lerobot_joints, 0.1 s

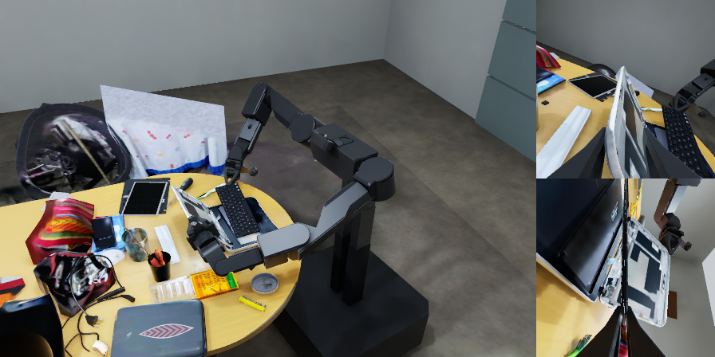R joints -40 92 81 -114 29 -27 -15, 440 -309 90, 65 73 -23, 7 24 97, 5. L joints 73 -4 -71 20 115 -76 -44, 699 -58 171, -9 -100 0, -93 9 35, 35. Torso joints 140. Base. Camera 1185 1216 1272, -43 -70 -56, -85 52 0
{"right_j1.pos": -40.1, "right_j2.pos": 92.4, "right_j3.pos": 81.2, "right_j4.pos": -114.5, "right_j5.pos": 29.2, "right_j6.pos": -26.9, "right_j7.pos": -14.6, "right_grip.pos": 5, "left_j1.pos": 72.8, "left_j2.pos": -3.5, "left_j3.pos": -71.1, "left_j4.pos": 20.0, "left_j5.pos": 114.8, "left_j6.pos": -75.7, "left_j7.pos": -44.3, "left_grip.pos": 35, "t1.pos": 140.0, "forward.pos": 0.0, "left.pos": 0.0, "turn_left.pos": 0.0}

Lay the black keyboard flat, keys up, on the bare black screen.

{"right_j1.pos": -41.1, "right_j2.pos": 95.2, "right_j3.pos": 80.1, "right_j4.pos": -115.1, "right_j5.pos": 28.4, "right_j6.pos": -27.0, "right_j7.pos": -15.4, "right_grip.pos": 0, "left_j1.pos": 72.8, "left_j2.pos": -3.5, "left_j3.pos": -71.1, "left_j4.pos": 20.0, "left_j5.pos": 114.8, "left_j6.pos": -75.7, "left_j7.pos": -44.3, "left_grip.pos": 36, "t1.pos": 140.0, "forward.pos": 0.0, "left.pos": 0.0, "turn_left.pos": -0.1}
